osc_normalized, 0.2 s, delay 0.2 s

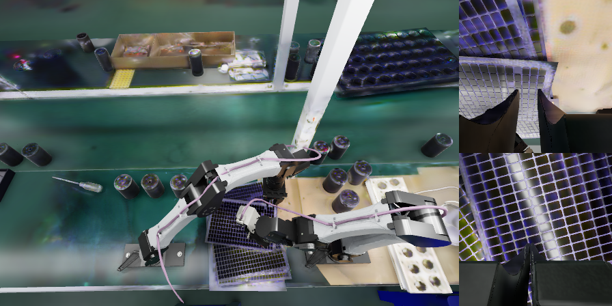R 61 -21 31, 30 66 -69, 91 -41 0, 0. L 162 -99 52, -2 3 -100, -8 -100 -3, 19. Camera -154 38 892, 54 1 -84, -1 -100 -2

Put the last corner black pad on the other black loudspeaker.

[-0.002, 0.004, 0.002, 0.009, -0.006, 0.003, 1.00, 0.001, 0.001, 0.002, -0.006, 0.001, -0.003, 0.56]
